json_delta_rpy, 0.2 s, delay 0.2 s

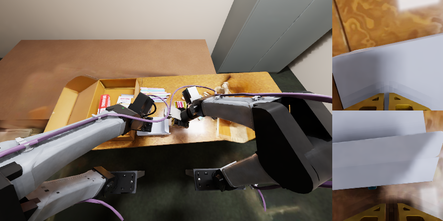R 263 -48 18, 1 55 -84, 100 -7 -4, 6. L 246 99 41, 27 -6 -96, -18 -98 1, 0. Camera 53 2 565, 46 -2 -89, -3 -100 1

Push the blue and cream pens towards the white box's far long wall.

{"right": {"position": {"x": 0.7, "y": -2.4, "z": 0.5}, "rotation": {"roll": -0.3, "pitch": -0.3, "yaw": -0.5}, "grip": 0.07}}
